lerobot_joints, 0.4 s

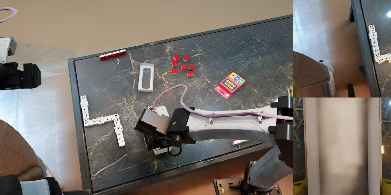R joints 65 92 57 -39 17 50, 180 -36 65, 36 10 -93, 22 -98 -2, 58. L joints 14 76 96 -83 5 11, 270 358 308, 47 2 -88, 2 -100 -1, 94. Camera -124 33 792, 54 -4 -84, -8 -100 0
{"right_j1.pos": 64.9, "right_j2.pos": 92.5, "right_j3.pos": 56.6, "right_j4.pos": -39.2, "right_j5.pos": 16.6, "right_j6.pos": 50.3, "right_grip.pos": 61, "left_j1.pos": 13.5, "left_j2.pos": 75.9, "left_j3.pos": 96.5, "left_j4.pos": -83.0, "left_j5.pos": 5.3, "left_j6.pos": 10.8, "left_grip.pos": 100}

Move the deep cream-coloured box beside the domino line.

{"right_j1.pos": 71.1, "right_j2.pos": 101.3, "right_j3.pos": 64.1, "right_j4.pos": -43.8, "right_j5.pos": 22.9, "right_j6.pos": 65.9, "right_grip.pos": 59, "left_j1.pos": 13.5, "left_j2.pos": 75.9, "left_j3.pos": 96.5, "left_j4.pos": -83.0, "left_j5.pos": 5.3, "left_j6.pos": 10.8, "left_grip.pos": 100}
